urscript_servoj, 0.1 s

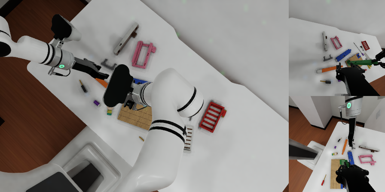R joints 113 111 -60 30 -131 -66 76, 343 87 209, -16 35 -92, 91 41 0, 12. L joints -56 -53 8 -100 64 2 -18, 341 221 164, 34 -37 -87, -7 -93 36, 49. Camera 319 -14 843, 9 9 -99, 68 -73 0
servoj([1.9699, 1.9377, -1.0503, 0.5162, -2.2947, -1.1515, 1.3204]) # right
rq_move(206) # right
servoj([-0.9734, -0.9248, 0.1347, -1.7411, 1.1156, 0.0382, -0.3156]) # left
rq_move(54) # left

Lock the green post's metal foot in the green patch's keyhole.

servoj([1.9565, 1.9484, -1.0540, 0.4985, -2.2960, -1.1506, 1.3218]) # right
rq_move(255) # right
rq_move(51) # left
